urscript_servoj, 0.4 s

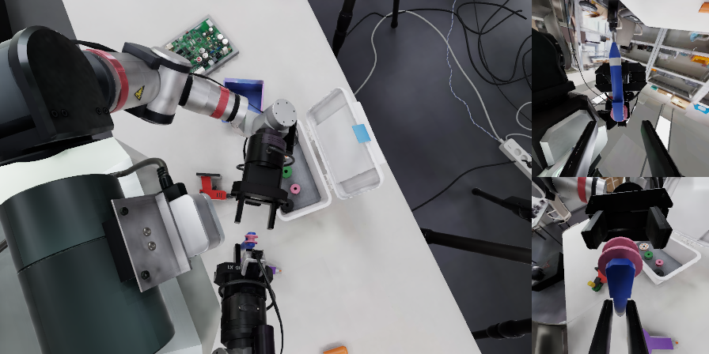R joints 17 -53 36 -135 -49 26 -119, 112 -56 198, 28 77 -57, 83 -49 -26, 16. L joints -38 25 -42 -62 134 93 20, 164 -5 257, -53 -83 20, 81 -56 -17, 58. Camera 182 -23 918, 6 14 -99, 91 -40 0
servoj([0.3017, -0.9197, 0.6319, -2.3590, -0.8618, 0.4486, -2.0776]) # right
rq_move(209) # right
servoj([-0.6571, 0.4314, -0.7295, -1.0846, 2.3342, 1.6311, 0.3511]) # left
rq_move(86) # left

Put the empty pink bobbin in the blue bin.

rq_move(255) # right
servoj([-0.5791, 0.4053, -0.7086, -1.0549, 2.3834, 1.6228, 0.3435]) # left
rq_move(84) # left
